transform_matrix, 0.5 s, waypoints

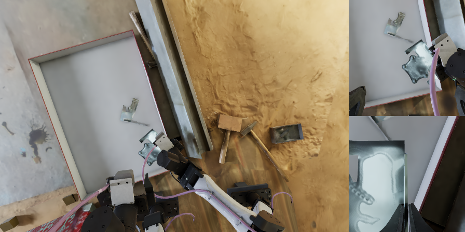R 318 169 137, 41 34 -85, 59 -80 -4, 4. L 269 276 412, 44 -2 -90, 2 -100 3, 90. Camera 475 166 904, -6 -7 -100, -9 -99 8
right matrix: 0.695 0.593 0.406 0.318 0.490 -0.804 0.337 0.169 0.526 -0.035 -0.850 0.137; gripper: 0.004
left matrix: 0.896 0.024 0.443 0.269 0.036 -0.999 -0.018 0.276 0.442 0.032 -0.896 0.412; gripper: 0.090

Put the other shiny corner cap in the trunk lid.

right matrix: 0.629 0.655 0.418 0.275 0.534 -0.755 0.380 0.306 0.565 -0.016 -0.825 0.071; gripper: 0.000
left matrix: 0.896 0.024 0.443 0.269 0.036 -0.999 -0.018 0.276 0.442 0.032 -0.897 0.412
